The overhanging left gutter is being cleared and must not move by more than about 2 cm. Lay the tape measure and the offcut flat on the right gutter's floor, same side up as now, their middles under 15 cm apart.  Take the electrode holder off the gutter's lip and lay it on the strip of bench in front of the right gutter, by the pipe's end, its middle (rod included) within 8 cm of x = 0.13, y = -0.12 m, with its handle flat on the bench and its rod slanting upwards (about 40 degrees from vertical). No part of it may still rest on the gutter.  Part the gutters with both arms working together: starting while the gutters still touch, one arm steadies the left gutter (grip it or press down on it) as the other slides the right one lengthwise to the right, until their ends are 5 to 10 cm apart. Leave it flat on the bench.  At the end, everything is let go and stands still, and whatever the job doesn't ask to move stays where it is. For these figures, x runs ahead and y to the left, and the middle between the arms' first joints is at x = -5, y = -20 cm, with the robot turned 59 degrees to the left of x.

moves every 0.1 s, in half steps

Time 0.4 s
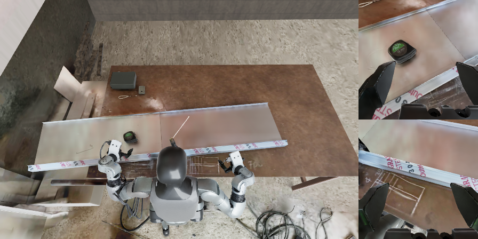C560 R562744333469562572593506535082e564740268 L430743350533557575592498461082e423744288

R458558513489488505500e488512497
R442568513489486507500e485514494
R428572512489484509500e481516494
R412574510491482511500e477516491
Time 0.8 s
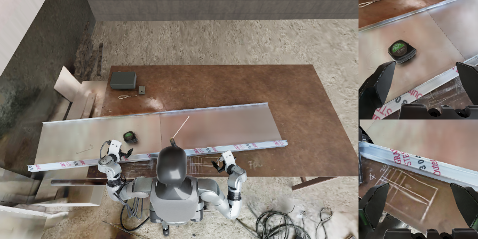C560 R553756335462565566591513540082e561742267 L430743350533557575592498461082e423744288

R398568508494480515500e475518491
R385560505498480520500e473518491
R375550500499482524500e471518491
R370538495501484526500e471516489
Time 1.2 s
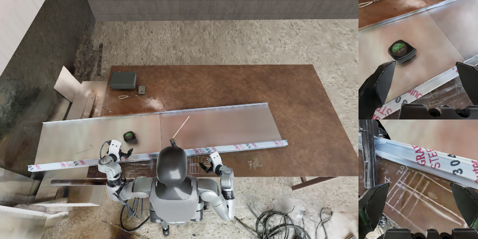C560 R536767336450562561585523547082e556745266 L430743350533557575592498461082e423744288

R368524491503486527500e471514491
R371510487503490529500e471512491
R379498486503492529500e473510493
R391490483501494528500e477510493
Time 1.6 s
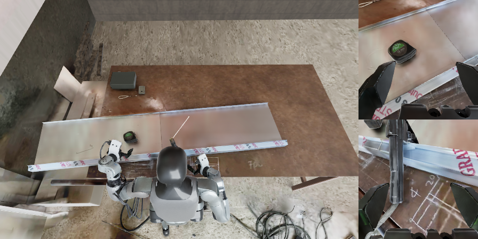C560 R519770335440554559580534550082e552747265 L430743350533557575592498461082e423744288

R407486485501494524500e481506494
R427484486502496520500e485504494
R449484488502496514500e491502495
R469484492503496510500e494502497
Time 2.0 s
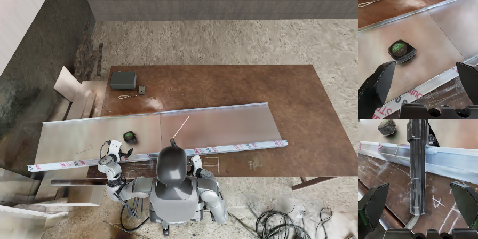C560 R507770333435548558576541551082e549748264 L430743350533557575592498461082e423744288

R480486496503496508500
R486488496501498506500
R486488496501498506500
R488492497
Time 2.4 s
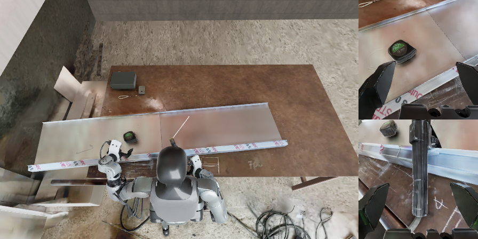C560 R507769333434547558575542551082e549748264 L430743350533557575592498461082e423744288

R488490497
R490492497
R494494497
R496498500
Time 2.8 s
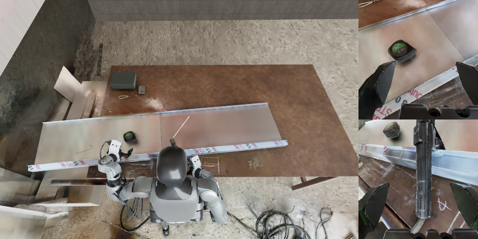C560 R505768333433546558574543552082e549748264 L430743350533557575592498461082e423744288

hold
hold
R498508504500500500478
R493516507500500500478
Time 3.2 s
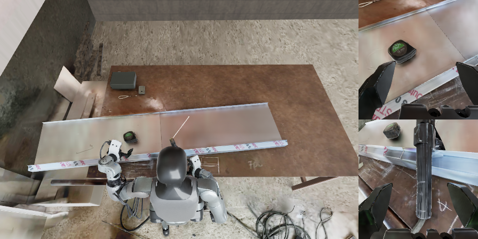C560 R505768333433545558574543552073e548748264 L430743350533557575592498461082e423744288

R491522509500500498487
R493524509
R495522507
R497522508
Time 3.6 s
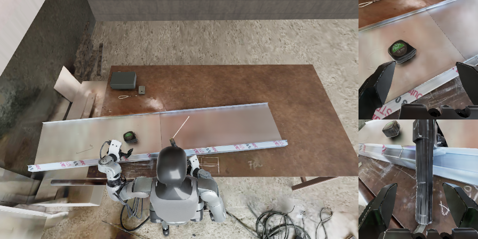C560 R503772334432545558573544552060e548749265 L430743350533557575592498461082e423744288

R497518508
R497516508500500498495
R495512507500500498495
R497512508
